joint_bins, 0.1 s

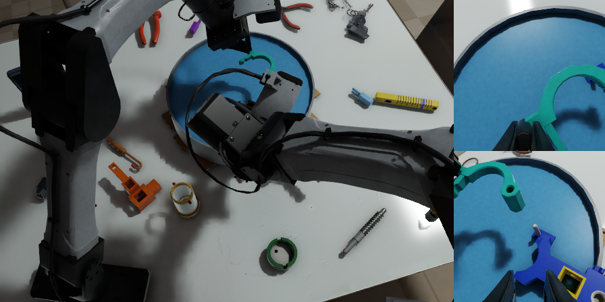R joints 63 109 73 -25 48 69, 309 27 128, 81 -5 -58, -22 -95 -23, 23. L joints -20 124 115 -63 20 53, 441 76 155, 16 -42 -89, -97 -25 -6, 11. Camera -88 -1 737, 46 12 -88, 13 -99 -7

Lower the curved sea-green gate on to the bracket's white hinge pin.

128 128 128 128 128 128 59 128 129 127 129 127 128 0
